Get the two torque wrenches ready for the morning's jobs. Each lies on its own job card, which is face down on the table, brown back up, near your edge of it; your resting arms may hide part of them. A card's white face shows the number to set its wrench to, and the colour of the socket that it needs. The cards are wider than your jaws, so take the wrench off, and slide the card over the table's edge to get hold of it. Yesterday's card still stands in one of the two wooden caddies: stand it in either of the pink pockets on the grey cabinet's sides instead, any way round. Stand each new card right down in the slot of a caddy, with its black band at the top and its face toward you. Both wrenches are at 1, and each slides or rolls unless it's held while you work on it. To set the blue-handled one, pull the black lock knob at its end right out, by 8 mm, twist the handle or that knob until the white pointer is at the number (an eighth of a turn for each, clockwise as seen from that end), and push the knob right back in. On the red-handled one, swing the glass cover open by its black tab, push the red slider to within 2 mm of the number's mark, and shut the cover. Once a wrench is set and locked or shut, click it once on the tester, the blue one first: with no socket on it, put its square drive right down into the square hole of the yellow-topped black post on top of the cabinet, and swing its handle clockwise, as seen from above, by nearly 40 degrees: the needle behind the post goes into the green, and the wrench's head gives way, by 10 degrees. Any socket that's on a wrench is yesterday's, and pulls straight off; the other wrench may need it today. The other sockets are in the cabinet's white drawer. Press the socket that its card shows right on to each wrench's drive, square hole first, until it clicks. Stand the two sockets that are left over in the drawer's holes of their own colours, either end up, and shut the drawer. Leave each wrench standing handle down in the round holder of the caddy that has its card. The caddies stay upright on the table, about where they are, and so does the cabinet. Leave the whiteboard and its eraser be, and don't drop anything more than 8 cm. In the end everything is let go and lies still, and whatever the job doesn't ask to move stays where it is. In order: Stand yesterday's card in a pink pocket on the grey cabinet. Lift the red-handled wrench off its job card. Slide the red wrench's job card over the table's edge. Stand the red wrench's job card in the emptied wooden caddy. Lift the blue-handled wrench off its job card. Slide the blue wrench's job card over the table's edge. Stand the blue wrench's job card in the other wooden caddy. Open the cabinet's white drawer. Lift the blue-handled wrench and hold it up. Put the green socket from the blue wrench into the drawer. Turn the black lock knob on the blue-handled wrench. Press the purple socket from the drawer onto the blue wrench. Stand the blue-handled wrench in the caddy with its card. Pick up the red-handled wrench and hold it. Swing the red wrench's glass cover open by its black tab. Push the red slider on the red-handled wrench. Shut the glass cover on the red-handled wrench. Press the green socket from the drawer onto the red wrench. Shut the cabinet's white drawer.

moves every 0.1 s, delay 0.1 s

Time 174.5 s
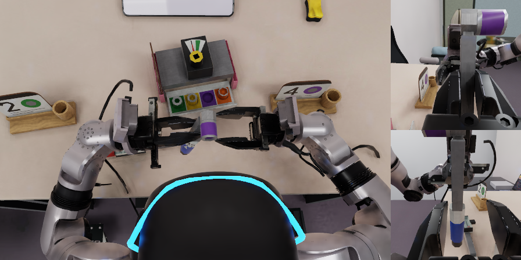C574 R513626286402480494493501600038e576628246 L501619281598481503503497400014e443641243

R501498498 L498497503
R501498498 L498498502
R501498498 L499499501
R501497498
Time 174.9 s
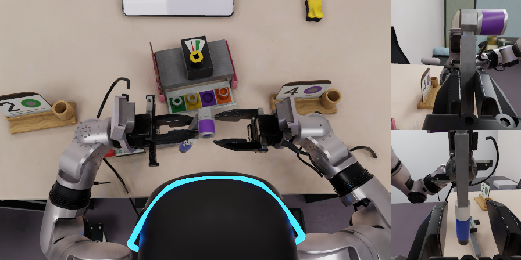C574 R513626285403479493492504600038e576628246 L501618282598481504504497400014e443640243

R501498499
hold
hold
hold
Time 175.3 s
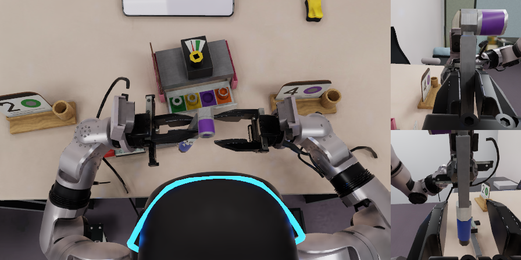C574 R513625285403478493492504600038e576628246 L501618282598481504504497400014e443640243

R492499499501500501494
R483499498500500501494
R478499498
R478500497
R480500498
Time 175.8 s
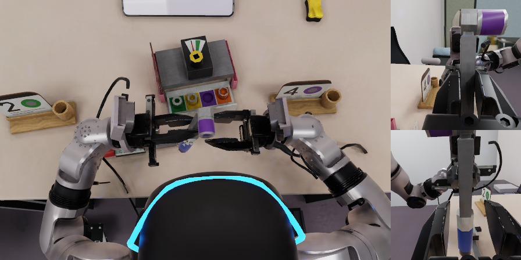C574 R508624285403476493492503600033e574630247 L501618282598481504504497400014e443640243

R482500498
R488501499
R493502499
R497502499
